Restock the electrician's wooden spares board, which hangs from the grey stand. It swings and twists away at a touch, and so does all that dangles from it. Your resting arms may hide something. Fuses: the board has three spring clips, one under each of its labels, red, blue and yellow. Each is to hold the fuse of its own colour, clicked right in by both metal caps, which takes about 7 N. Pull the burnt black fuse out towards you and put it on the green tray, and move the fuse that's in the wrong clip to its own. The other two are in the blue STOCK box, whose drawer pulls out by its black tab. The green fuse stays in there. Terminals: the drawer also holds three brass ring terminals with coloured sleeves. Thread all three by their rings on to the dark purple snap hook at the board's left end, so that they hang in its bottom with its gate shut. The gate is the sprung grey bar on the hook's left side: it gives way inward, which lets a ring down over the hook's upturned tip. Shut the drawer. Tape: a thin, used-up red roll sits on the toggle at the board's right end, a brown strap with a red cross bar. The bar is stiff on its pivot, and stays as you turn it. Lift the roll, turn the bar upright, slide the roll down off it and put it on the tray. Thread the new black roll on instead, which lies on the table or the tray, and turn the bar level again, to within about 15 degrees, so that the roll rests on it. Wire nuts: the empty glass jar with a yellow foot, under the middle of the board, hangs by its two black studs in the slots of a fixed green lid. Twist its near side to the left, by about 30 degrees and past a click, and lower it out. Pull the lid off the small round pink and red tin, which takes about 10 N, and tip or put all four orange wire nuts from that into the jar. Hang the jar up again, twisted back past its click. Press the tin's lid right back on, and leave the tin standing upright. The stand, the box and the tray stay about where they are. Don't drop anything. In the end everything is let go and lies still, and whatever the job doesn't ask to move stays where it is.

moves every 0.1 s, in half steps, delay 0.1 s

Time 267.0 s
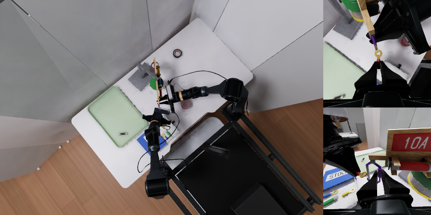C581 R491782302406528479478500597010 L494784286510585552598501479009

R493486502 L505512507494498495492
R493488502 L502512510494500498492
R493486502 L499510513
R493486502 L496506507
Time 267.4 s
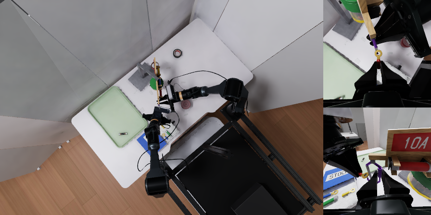C581 R491782302406528479478500597010 L494785288511585551598500479009

R493488502 L495504503500500500492
R493488502 L494504500
R493486502 L496504502
R493486502 L497504500
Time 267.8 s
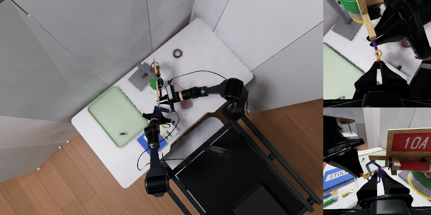C581 R491782302406528479478500597010 L494785288511586551598500478009

R493488502 L497504500
R493486502 L497504500
R493486502 L497504500
R493488502 L497504500
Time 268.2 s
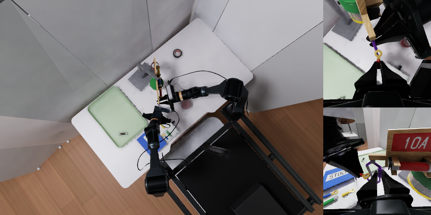C581 R491782302406528479478500597010 L494785288511586551597501478009

R493488502 L497504500
R493486502 L497504500
R493486502 L496504502
R493488502 L497504500
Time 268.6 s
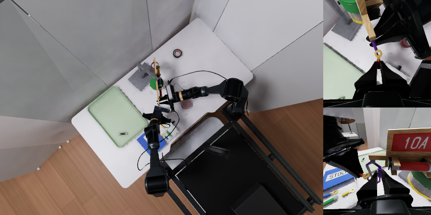C581 R491782302406528479478500597010 L494785288511585551597500478009

R493486502 L497502500
R493486502 L497504500
R493488502 L497502497498486493492
R493488502 L497502495498474487492
R493486502 L500502497496478489492
